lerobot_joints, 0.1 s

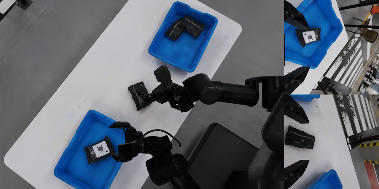R joints -9 -5 30 -103 -53 35 -62, 503 -56 118, 70 -7 -71, -25 -96 -15, 104. L joints 6 8 -13 -116 49 20 61, 489 229 151, 73 32 -61, 58 -75 31, 104. Camera 294 275 1298, 16 -23 -96, -83 -56 0
{"right_j1.pos": -8.8, "right_j2.pos": -5.3, "right_j3.pos": 30.0, "right_j4.pos": -103.1, "right_j5.pos": -52.8, "right_j6.pos": 35.2, "right_j7.pos": -61.7, "right_grip.pos": 100, "left_j1.pos": 5.8, "left_j2.pos": 7.8, "left_j3.pos": -12.7, "left_j4.pos": -115.9, "left_j5.pos": 49.3, "left_j6.pos": 20.5, "left_j7.pos": 60.5, "left_grip.pos": 100}

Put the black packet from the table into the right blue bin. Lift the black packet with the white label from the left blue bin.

{"right_j1.pos": -12.0, "right_j2.pos": -4.4, "right_j3.pos": 30.6, "right_j4.pos": -99.3, "right_j5.pos": -56.9, "right_j6.pos": 35.5, "right_j7.pos": -64.7, "right_grip.pos": 100, "left_j1.pos": 3.7, "left_j2.pos": 5.8, "left_j3.pos": -11.1, "left_j4.pos": -114.2, "left_j5.pos": 51.5, "left_j6.pos": 22.3, "left_j7.pos": 63.3, "left_grip.pos": 100}
